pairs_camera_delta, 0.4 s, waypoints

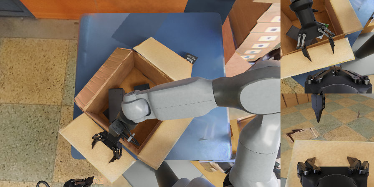R -161 254 752, -48 71 51, -79 -61 10, 89. L -171 300 656, 25 -6 97, 55 83 -9, 0. Camera 1138, 0 -18 -98

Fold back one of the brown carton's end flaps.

R: position x=-13 y=-21 z=+17 rotation rx=+5.9 ry=+1.7 rz=-4.8 grip=+1 | L: position x=+0 y=+0 z=+0 rotation rx=+0.0 ry=+0.0 rz=+0.0
